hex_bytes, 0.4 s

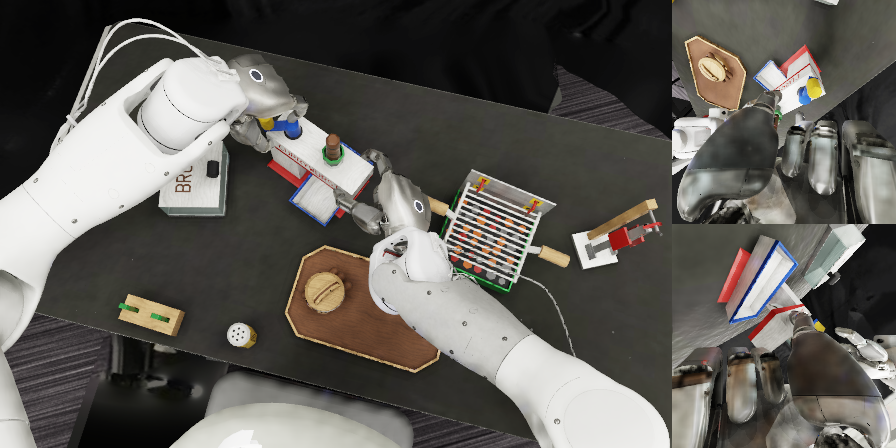R 28 870 314, -61 64 47, -61 0 -79, 60, tips -49 -67 203, -46 -139 202, -17 -80 100, 3 -81 93, 21 -87 83. L -90 777 364, 1 100 1, 61 -1 80, 41, tips -38 78 199, -36 128 200, -12 80 100, 7 81 93, 26 87 83. Camera 972, 0 96 26, 100 0 0

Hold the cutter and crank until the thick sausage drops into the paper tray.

800800800800800800858800800800800800800800800800800800800800800800843810809800800800891800800800800800800800800800800800800800800800
